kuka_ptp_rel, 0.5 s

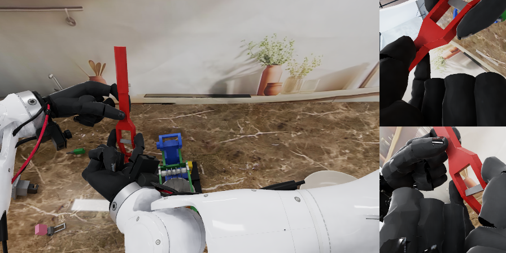R joints -26 -75 -13 -100 -143 -26 39, 467 127 273, 97 -21 -7, -21 -98 5, 37, tips -1 -122 203, 11 -168 194, -25 -133 94, -8 -135 88, 8 -125 80. L joints 71 -79 -100 -96 19 6 -63, 494 123 320, -19 -98 5, 88 -19 -43, 10, tips 0 141 194, 6 152 184, -23 131 94, -13 128 84, 4 124 76. Camera 160 -10 625, 69 0 -73, 0 -100 0

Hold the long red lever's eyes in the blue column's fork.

R: PTP_REL {A1 0.10, A2 0.37, A3 -0.32, A4 -0.16, A5 -0.41, A6 0.67, A7 -0.44}
R: GRIP(42.9)
R: SET_thumb({thumb_x -1.4, thumb_y 1.5, thumb_z 0.5})
R: SET_index({index_x -0.6, index_y -1.2, index_z 0.6})
L: PTP_REL {A1 0.06, A2 -0.20, A3 -0.03, A4 -0.19, A5 0.09, A6 -0.24, A7 0.16}
L: GRIP(0.0)
